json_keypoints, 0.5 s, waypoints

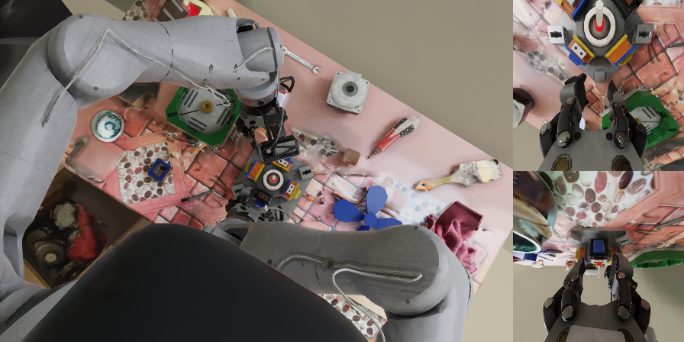R 271 50 69, 47 3 -88, -6 100 0, 47. L 393 117 51, -28 -32 -91, -75 67 0, 34. Camera 198 8 1078, 13 8 -99, 54 -84 0
{"right": {"points": [214.4, 47.0, 174.9, 272.7, 16.9, 69.0, 268.5, 83.7, 68.8]}, "left": {"points": [426.7, 154.6, 160.1, 372.7, 134.8, 51.3, 413.2, 98.6, 51.4]}}

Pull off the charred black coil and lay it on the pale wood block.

{"right": {"points": [239.9, 50.5, 159.7, 290.0, 21.1, 50.1, 286.8, 84.0, 49.8]}, "left": {"points": [426.2, 155.2, 131.3, 373.7, 134.3, 22.6, 410.5, 101.3, 22.4]}}
